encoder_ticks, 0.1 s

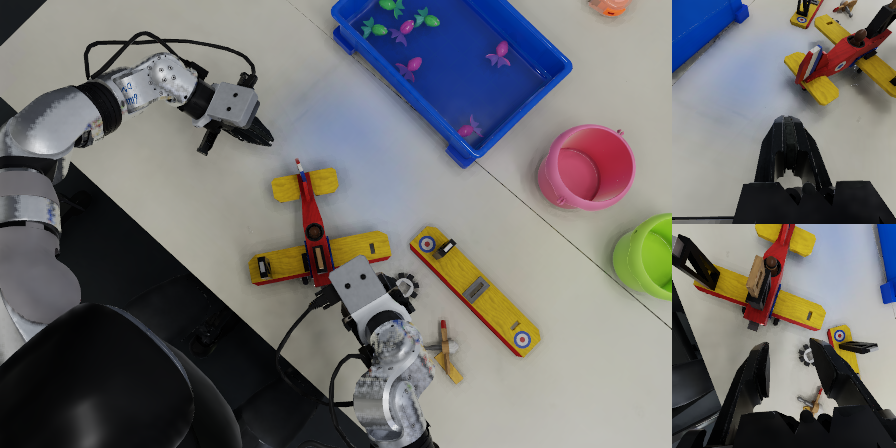R joints -37 -54 30 -41 19 73 41, 232 -86 97, 21 46 -86, 96 -28 9, 46. L joints -53 60 -74 38 -55 -20 -53, 302 155 50, 23 -76 -61, -95 -32 4, 0. Camera 192 -68 905, 10 8 -99, 65 -76 0
1624,1437,2393,1577,2265,2876,2517,46,1447,2728,1201,2483,1425,1825,1447,0

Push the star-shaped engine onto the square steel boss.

1476,1397,2539,1676,2235,2841,2598,53,1496,2585,1247,2677,1384,1667,1374,0
